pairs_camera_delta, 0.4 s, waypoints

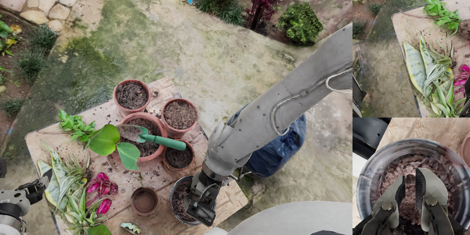R 45 262 752, -37 80 46, -87 -47 12, 11. L -372 139 613, -26 -47 84, 97 -14 22, 121. Camera 890, 15 -44 -89

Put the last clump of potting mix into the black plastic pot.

R: position x=-7 y=+17 z=+12 rotation rx=+0.7 ry=-0.1 rz=+0.3 grip=-7
